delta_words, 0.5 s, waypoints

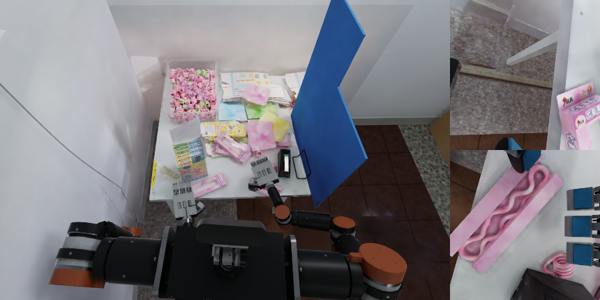R 191 1255 545, 20 98 -3, -28 2 -96, 48, tips -101 -61 139, -108 -124 141, -79 -137 136, -55 -157 135. L -146 1299 434, -3 100 5, -69 -6 73, 121, tips -103 43 145, -144 185 138, -114 201 137, -82 213 136. Camera 1311, 1 86 50, 100 -2 0

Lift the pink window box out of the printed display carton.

R left 1 up 10 near 4 open 15t500503502i494491502m494491503r495491503 L tipaway 0 open 4t500500500i500499500m500499500r500499500
